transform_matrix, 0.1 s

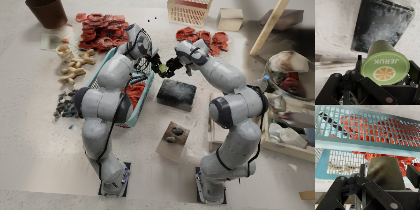R 596 28 319, 0 69 -72, -100 1 0, 72. L 600 43 350, 0 -47 -88, 100 0 0, 79. Camera -199 13 1167, 53 4 -85, 6 -100 -1
right matrix: -0.011 -1.000 0.004 0.596 -0.723 0.011 0.691 0.028 -0.691 0.005 -0.723 0.319; gripper: 0.072
left matrix: -0.002 1.000 -0.003 0.600 0.884 0.001 -0.468 0.043 -0.468 -0.004 -0.884 0.350; gripper: 0.079

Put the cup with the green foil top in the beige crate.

right matrix: -0.011 -1.000 0.006 0.599 -0.723 0.012 0.691 0.028 -0.691 0.003 -0.723 0.321; gripper: 0.031
left matrix: -0.002 1.000 -0.003 0.601 0.885 0.000 -0.466 0.043 -0.466 -0.003 -0.885 0.350; gripper: 0.039
